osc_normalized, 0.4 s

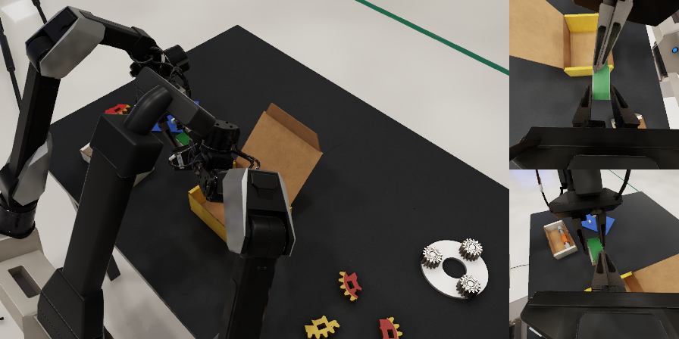R 320 130 168, 34 84 -41, 93 -37 1, 0. L 321 165 147, -9 -75 -65, -99 10 1, 27. Camera -106 -516 964, 45 47 -76, 72 -69 0

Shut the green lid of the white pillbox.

[-0.034, -0.076, 0.081, 0.005, -0.002, 0.000, 1.00, -0.002, -0.003, 0.004, 0.000, 0.000, 0.000, 1.00]
